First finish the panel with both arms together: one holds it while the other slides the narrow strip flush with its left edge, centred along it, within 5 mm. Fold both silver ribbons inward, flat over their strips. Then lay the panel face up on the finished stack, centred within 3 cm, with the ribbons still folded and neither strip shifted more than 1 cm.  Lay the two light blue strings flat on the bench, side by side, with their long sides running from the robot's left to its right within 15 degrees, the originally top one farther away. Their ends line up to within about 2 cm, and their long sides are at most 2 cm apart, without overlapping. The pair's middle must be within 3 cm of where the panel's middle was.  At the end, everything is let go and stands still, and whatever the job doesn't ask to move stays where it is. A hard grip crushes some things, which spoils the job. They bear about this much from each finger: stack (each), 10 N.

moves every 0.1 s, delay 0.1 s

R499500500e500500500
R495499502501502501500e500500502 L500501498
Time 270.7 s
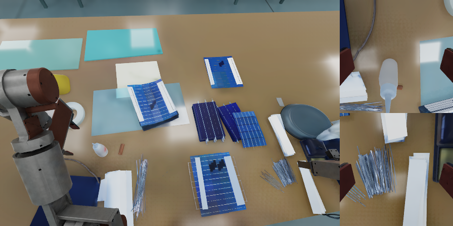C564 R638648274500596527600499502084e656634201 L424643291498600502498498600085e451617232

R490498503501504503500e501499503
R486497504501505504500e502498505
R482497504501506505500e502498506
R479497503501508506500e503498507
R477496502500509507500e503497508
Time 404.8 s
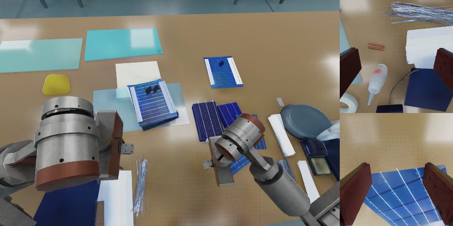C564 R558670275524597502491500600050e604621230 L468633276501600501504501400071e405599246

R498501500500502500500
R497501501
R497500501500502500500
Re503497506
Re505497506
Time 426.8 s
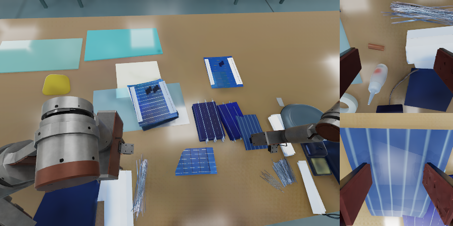C564 R604667301498598521401500489050e665616234 L468633276501600501504501400071e405599246

R501501500
R501502499
R501502499
R500502499
R500502499
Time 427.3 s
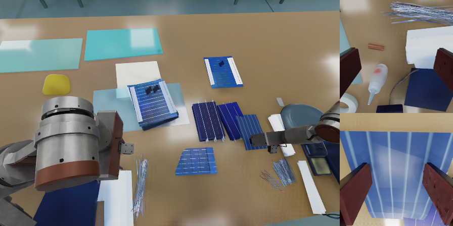C564 R604667301498598522401500489050e667615235 L468633276501600501504501400071e405599246

R500502499
R500502500
Re504496503
R500502500e504495504
hold
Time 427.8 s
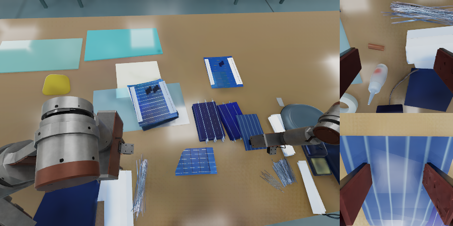C564 R604669300498598522401500489050e668615235 L468633276501600501504501400071e405599246

R500502500
hold
R500501500
R500502500
R501502500
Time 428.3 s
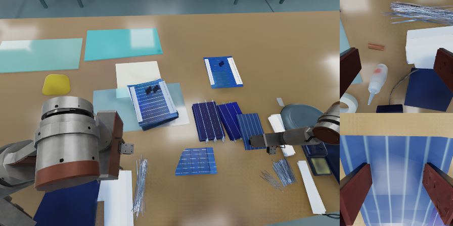C564 R604669300497598522401500489050e668615235 L468633276501600501504501400071e405599246

R501502500
hold
R500502500
R500500500
R500500500
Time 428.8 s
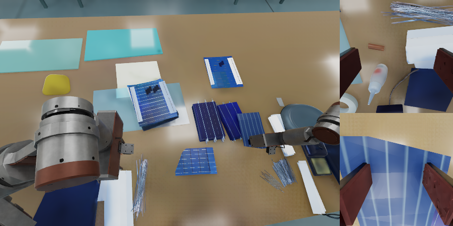C564 R604670301497597522401500489050e667615234 L468633276501600501504501400071e405599246

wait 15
R498500495500506500500
R495501491500513500500
R493501489500514500500
R492500488500512500500
R492501487500510500500
R492501488500510500500
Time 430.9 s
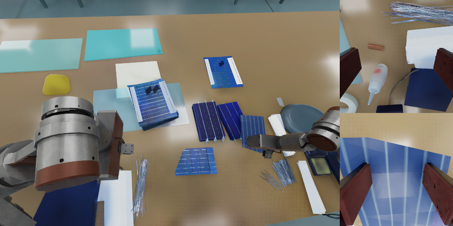C564 R602670296503597523401500512050e663618233 L468633276501600501504501400071e405599246

R493500489499509500500
R493500488499508500500
R492501488500508500500
R492501488500508500500
R492500489500507500500
